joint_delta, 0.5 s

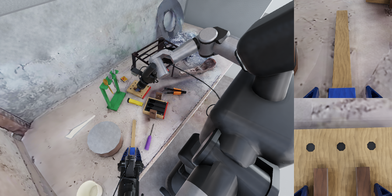R joints -94 -32 95 -71 -69 49 -28, 549 -22 31, 49 11 -87, 22 -98 0, 64. L joints -6 89 -69 -93 41 -53 82, 277 308 17, 63 -70 -34, -74 -67 0, 45. Camera 106 382 750, 38 -43 -82, -74 -67 0

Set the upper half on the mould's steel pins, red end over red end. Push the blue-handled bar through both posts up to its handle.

R500501500501500500500447 L497487499515494500497455
